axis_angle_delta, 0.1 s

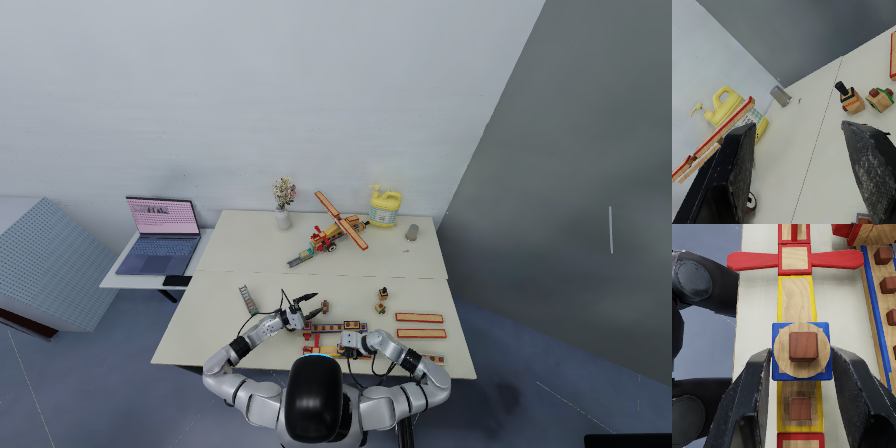R 190 -58 83, 0 70 -71, 100 -1 -1, 30. L 308 36 209, 48 -88 0, -64 -35 -68, 50. Camera -57 -44 1066, 65 2 -76, 3 -100 -1

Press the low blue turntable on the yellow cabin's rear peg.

right position: 0.0 -0.1 -0.3; rotation: -0.36 0.19 -0.91 0.5; gripper: 0.0
left position: 0.0 0.0 0.0; gripper: 5.0
